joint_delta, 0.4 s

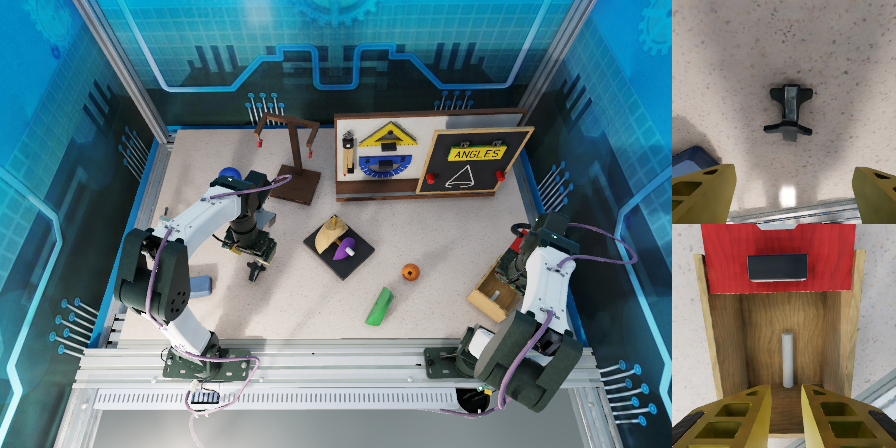R joints -32 64 45 -60 2 12, 168 -414 107, 13 -11 -99, -68 -73 0, 17. L joints -18 96 69 -69 0 0, 250 213 96, -10 5 -99, -34 -94 -1, 64. Camera -158 -4 961, 50 0 -87, -1 -100 -1

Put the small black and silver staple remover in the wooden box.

R500500500500500500499 L502496484525503511501
